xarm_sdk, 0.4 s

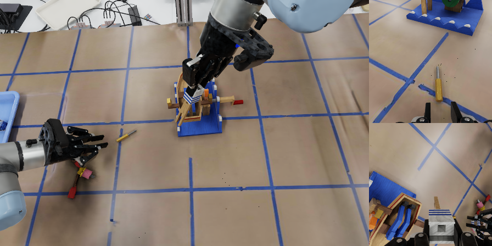R 508 -25 269, -25 37 -90, -55 71 44, 31. L 464 279 54, 39 -63 -67, -86 -52 0, 29. Camera 226 -16 698, 41 4 -91, -2 -100 -5
right.set_servo_cartesian([507.8, -25.5, 268.6, 153.6, 1.8, -143.0])
right.set_gripper_position(298)
left.set_servo_cartesian([463.7, 279.0, 54.4, -179.6, -48.0, -59.2])
left.set_gripper_position(281)

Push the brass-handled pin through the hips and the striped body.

right.set_servo_cartesian([537.5, -18.8, 282.3, 164.0, 12.7, -103.2])
right.set_gripper_position(5)
left.set_servo_cartesian([463.4, 278.5, 54.0, -179.7, -48.0, -59.1])
left.set_gripper_position(278)
